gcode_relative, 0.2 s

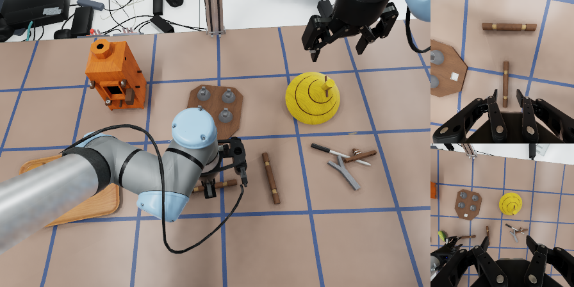R 558 -250 355, 7 -5 -100, 8 -100 5, 88. L 393 31 73, 0 0 -100, -99 -15 0, 50. Camera 166 -19 798, 42 4 -91, -3 -100 -5

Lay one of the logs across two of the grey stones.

T2 G91 G1 X-0.1 Y-0.3 Z-0.5
